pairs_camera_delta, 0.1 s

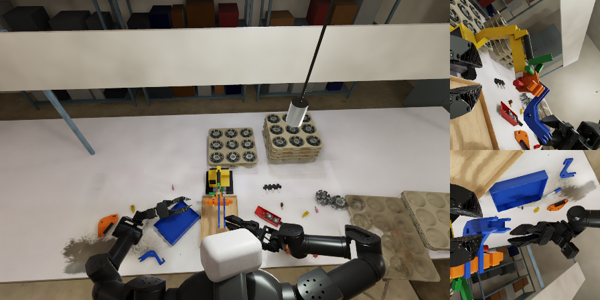R 7 351 1078, -87 -20 45, -1 -91 -42, 25. L -189 279 1156, 94 -20 26, 25 95 -17, 25. Camera 1258, 0 -64 -77

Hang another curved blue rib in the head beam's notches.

R: position x=+0 y=+0 z=+1 rotation rx=-0.1 ry=+0.0 rz=+0.0 grip=+19 | L: position x=+0 y=+0 z=+0
